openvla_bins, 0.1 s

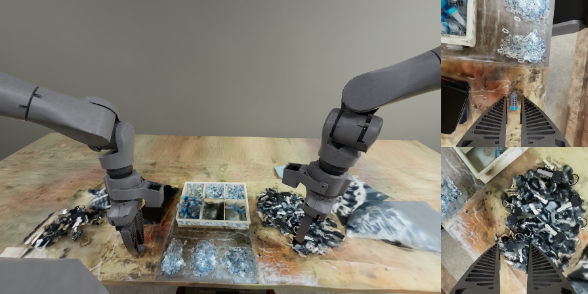R 248 245 530, 0 84 55, 64 -42 64, 58. L -246 291 527, 1 94 34, 4 34 -94, 28. Base. Camera 552, 0 -84 -54

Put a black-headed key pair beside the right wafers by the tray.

128 128 128 127 128 128 123 128 128 128 128 128 128 64 128 128 128
